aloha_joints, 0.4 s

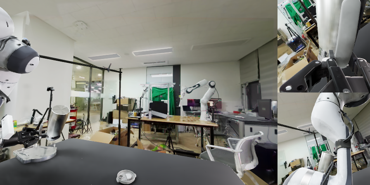R joints 39 62 30 -100 -124 83 3, 492 500 159, 99 -12 -6, -13 -81 -57, 25. Camera 94 -334 383, 91 41 7, 41 -91 2
[0.683, 1.076, 0.530, -1.746, -2.157, 1.448, 0.051, 0.30]

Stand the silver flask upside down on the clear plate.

[0.859, 1.247, 0.488, -1.430, -2.150, 1.585, -0.639, 0.00]
